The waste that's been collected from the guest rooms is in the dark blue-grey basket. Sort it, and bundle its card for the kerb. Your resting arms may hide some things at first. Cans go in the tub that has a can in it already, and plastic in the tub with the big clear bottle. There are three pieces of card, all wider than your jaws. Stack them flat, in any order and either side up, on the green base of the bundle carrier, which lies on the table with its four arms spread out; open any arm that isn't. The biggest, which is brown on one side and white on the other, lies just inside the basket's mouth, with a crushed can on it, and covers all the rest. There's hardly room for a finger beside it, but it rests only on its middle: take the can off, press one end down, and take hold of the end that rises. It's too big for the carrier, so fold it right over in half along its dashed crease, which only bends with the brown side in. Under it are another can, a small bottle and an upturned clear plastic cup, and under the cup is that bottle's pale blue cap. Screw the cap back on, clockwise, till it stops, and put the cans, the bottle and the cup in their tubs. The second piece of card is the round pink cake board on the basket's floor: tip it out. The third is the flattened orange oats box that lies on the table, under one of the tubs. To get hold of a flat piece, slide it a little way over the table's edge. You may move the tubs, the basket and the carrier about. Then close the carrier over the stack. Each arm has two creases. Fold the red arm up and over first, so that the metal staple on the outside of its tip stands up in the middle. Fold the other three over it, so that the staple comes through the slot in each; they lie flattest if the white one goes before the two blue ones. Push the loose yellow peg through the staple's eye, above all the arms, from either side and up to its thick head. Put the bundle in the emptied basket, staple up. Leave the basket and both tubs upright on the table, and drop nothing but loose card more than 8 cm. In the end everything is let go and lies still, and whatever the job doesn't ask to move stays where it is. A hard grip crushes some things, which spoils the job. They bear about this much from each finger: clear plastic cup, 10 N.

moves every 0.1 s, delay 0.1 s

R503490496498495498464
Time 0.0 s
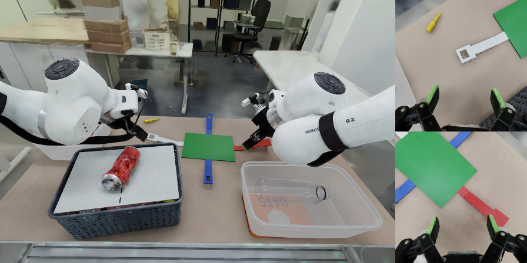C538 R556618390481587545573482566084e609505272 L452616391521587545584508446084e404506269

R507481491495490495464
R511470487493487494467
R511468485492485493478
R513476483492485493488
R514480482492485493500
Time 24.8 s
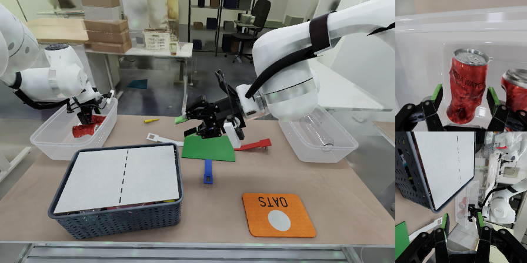C538 R493587364411545499455411492050e609505277 L392635436500598519499519402073e408520317

L500484496
L500469494
L500450489
L499446486
L503451480
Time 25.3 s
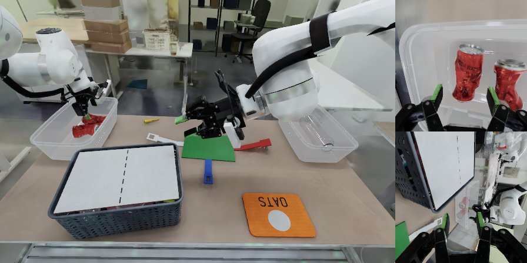C538 R493587364411545499455411492050e609505277 L392621434501598519499519402073e406515310

L506457475499499500500
L510473470498498500500
L510484469
L511495469498498501500
L513497468
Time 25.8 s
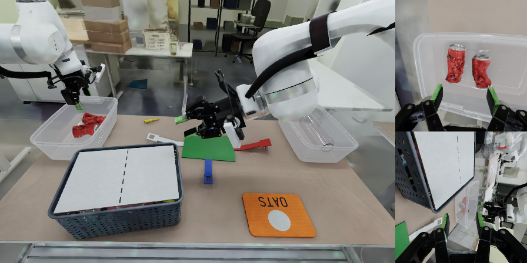C538 R493587364411545499455411492050e609505277 L396604421501599517501517401073e403509293

L513497467498498500500
L512497467498498500500
L512497467498498501500
L513498468498498501500
L513498467498498500500
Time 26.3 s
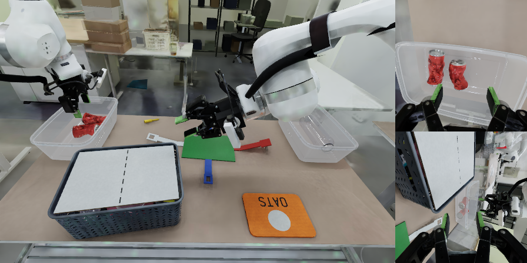C538 R493587364411545499455411492050e609505277 L403602404500599513504513401073e400507278

L511498468
L512497467499498500500
L513498467498498501500
L512497468498498501500
L512497468498498500500
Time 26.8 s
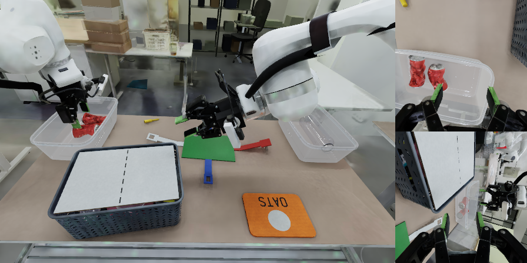C538 R493587364411545499455411492050e609505277 L410601387500600510507510401073e397507263

L512498467498498500500
L513498467
L514498468499498500500
L512498467498498500500
L512497467498498500500
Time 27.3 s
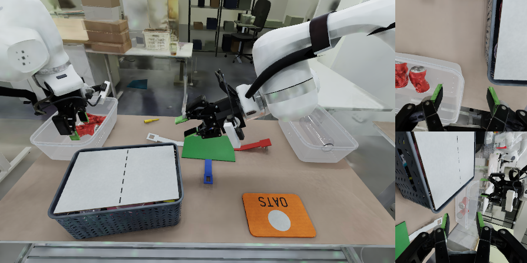C538 R493587364411545499455411492050e609505277 L417600371500600506510506401073e395510249

L514497468498498500500
L514498467498498500500
L513498468
L513498468499498499500
L514498467498497499500
